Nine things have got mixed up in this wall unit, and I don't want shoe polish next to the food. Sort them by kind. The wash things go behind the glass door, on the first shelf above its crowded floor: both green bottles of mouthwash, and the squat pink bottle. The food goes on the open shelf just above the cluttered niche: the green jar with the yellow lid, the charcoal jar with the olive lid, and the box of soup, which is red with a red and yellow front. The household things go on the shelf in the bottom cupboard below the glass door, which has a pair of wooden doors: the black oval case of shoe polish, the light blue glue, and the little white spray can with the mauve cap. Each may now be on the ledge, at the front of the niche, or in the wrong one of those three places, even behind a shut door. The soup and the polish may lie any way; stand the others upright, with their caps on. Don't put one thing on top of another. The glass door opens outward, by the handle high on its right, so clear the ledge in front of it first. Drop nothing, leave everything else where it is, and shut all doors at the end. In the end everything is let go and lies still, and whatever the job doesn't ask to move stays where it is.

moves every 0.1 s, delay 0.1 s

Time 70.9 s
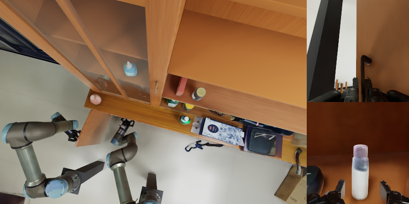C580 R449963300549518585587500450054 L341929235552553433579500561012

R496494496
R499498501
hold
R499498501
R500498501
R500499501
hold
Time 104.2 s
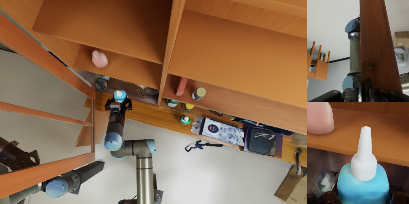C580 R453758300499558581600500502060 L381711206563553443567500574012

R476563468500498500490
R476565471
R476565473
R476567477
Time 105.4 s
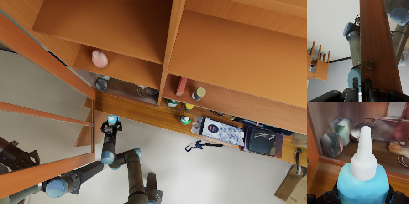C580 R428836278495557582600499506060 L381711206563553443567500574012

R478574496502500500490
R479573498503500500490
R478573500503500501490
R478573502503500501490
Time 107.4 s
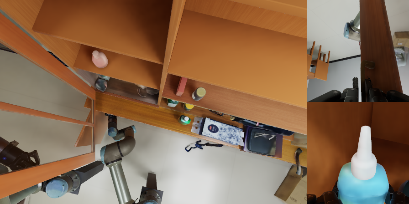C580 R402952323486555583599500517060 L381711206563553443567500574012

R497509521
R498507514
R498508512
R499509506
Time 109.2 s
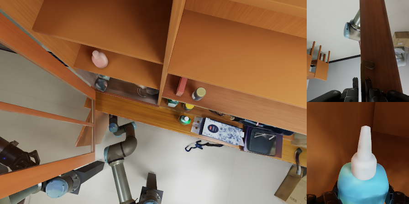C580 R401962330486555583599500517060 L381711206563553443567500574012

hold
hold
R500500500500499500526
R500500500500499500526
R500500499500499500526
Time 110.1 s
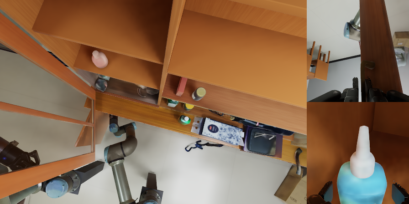C580 R402962326485555582598500518086 L381711206563553443567500574012

R504491469
R505487468
R504484469
R502487482
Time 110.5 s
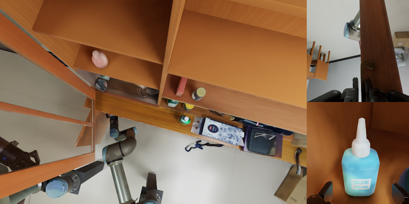C580 R404958315485555582598500518086 L381711206563553443567500574012

R500493493
R500498501
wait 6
R510488493500502500500
R521476486499504500500
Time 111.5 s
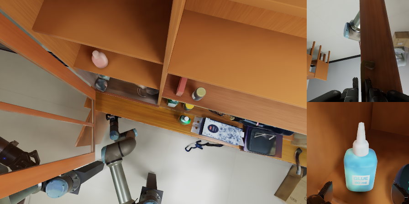C580 R405956312485555582598500518086 L381711206563553443567500574012

R535460478499507500500
R541453475498508500500
R545448471498509501500
R545447472499509501500
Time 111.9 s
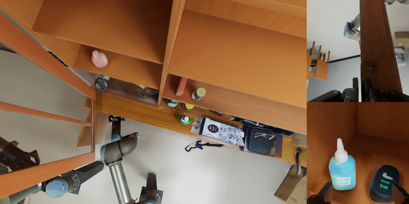C580 R419940303493556582600501508086 L381711206563553443567500574012

R546447470499509501500
R546447470499509501500
R546448468500509501500
R546449467501509501500
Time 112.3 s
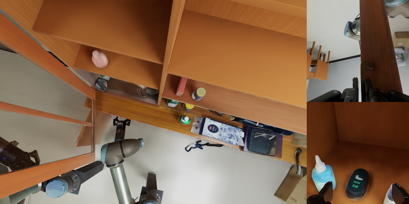C580 R436920292501557582600502497086 L381711206563553443567500574012

R547452465502509501500
R549453465503510501500
R552456466504509501500
R554458467504509500500
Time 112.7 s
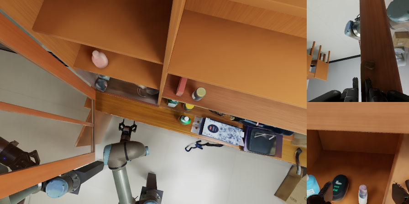C580 R454903280511554583599504485086 L381711206563553443567500574012

R557461468504508500500
R558462469504508500500
R561464472505507500500
R561463476505507499500
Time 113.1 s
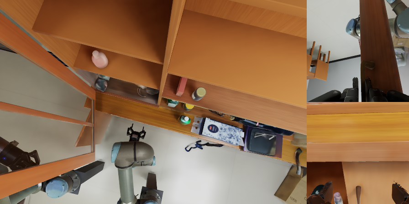C580 R475889269519550585597505475086 L381711206563553443567500574012

R563464480505506498500
R564463483504505498500
R566464487504505497500
R567464491504505497500
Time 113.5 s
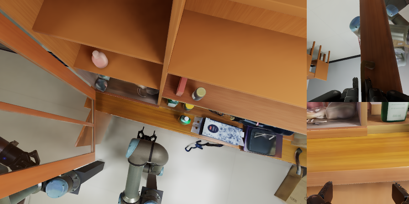C580 R499875263526544586595504469086 L381711206563553443567500574012

R567465494504506497500
R567465495504506497500
R567465496504506497500
R567465496503505497500
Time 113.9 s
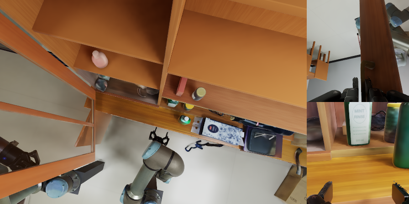C580 R524862261534538586592502462086 L381711206563553443567500574012

R563467497503505497500
R558470497503505497500
R544477499502504497500
R535482499502503498500
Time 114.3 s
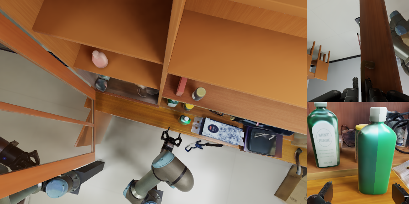C580 R545851260541533585590500456086 L381711206563553443567500574012

R517491500
R508497500
hold
hold
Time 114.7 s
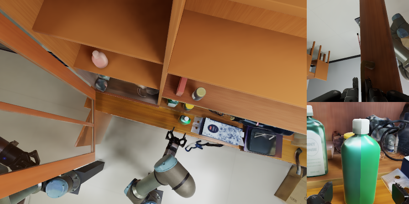C580 R550848260542532585589500455086 L381711206563553443567500574012

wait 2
R505503509
R509506519
R513509527
R513510527
R514509528
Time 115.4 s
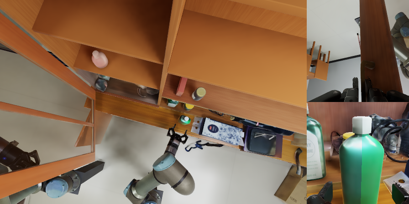C580 R554851268542532585589500455086 L381711206563553443567500574012

R514508528
R513507527
R513506524
R509505518
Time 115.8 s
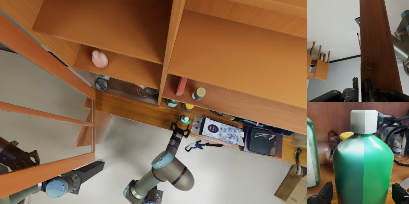C580 R558853277542532585589500455086 L381711206563553443567500574012

R507504513
R503503506499501500460
R502502503499501500460
R500501500500500500460
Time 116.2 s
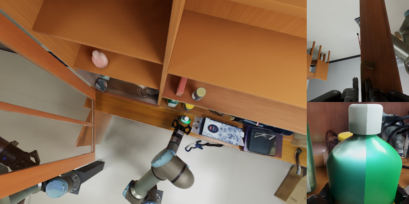C580 R560854282543533584589500455079 L381711206563553443567500574012

R500501501500500500460
R500501500500500500460
R500501500500500500460
hold
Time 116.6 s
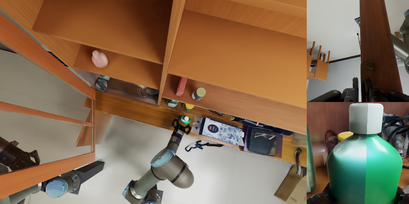C580 R560854282543532584589500455079 L381711206563553443567500574012

hold
hold
hold
R500493500
R500486500
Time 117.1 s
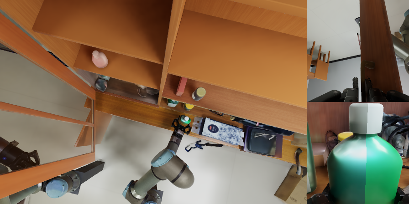C580 R560854282543532584589500455079 L381711206563553443567500574012

R498479497
R497477495
R494477489
R493478486
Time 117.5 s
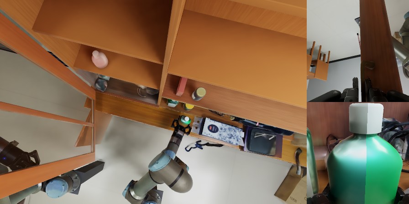C580 R559847280543533584589500455079 L381711206563553443567500574012

R490473486
R489469489
R484454494
R480444497500499500490
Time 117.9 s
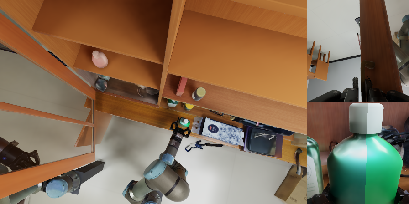C580 R555837275543533584589500455079 L381711206563553443567500574012

R474431502501498500490
R472427504501497500490
R469424507501497499490
R469423508
